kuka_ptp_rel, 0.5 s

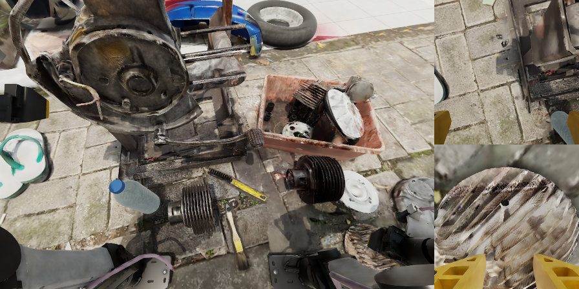R joints -78 74 39 -52 -1 -43, 45 -421 44, 3 -5 -100, -57 -82 2, 37. L joints 40 92 113 -90 19 37, 282 393 313, 48 -2 -88, -2 -100 2, 94. Camera 53 3 565, 51 1 -86, 0 -100 -1

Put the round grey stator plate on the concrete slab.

R: PTP_REL {A1 8.24, A2 -4.51, A3 11.89, A4 -18.20, A5 0.40, A6 3.40}
R: GRIP(43.0)
